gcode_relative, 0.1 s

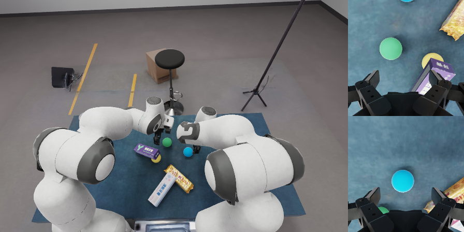R 421 -167 128, 0 16 -99, -100 0 0, 85. L 476 32 142, -1 0 -100, -98 22 1, 85. Camera -90 -65 1069, 62 1 -79, -2 -100 -3

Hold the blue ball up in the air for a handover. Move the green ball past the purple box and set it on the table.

T1 G91 G1 X1.3 Y0.9 Z-2.2 A0.2 B0.0 C-0.1 S84.9
T2 G91 G1 X2.5 Y-3.6 Z-2.8 A0.0 B0.0 C-0.4 S84.9
